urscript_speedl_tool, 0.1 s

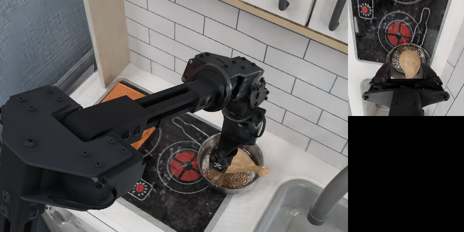R 77 563 338, -2 100 -3, 41 3 91, 56. Camera 628, 0 82 58, 100 0 0

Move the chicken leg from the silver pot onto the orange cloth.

speedl(in_tool([-0.003, 0.000, 0.058, 0.00, 0.00, 0.00]), a=5)
rq_move(0)
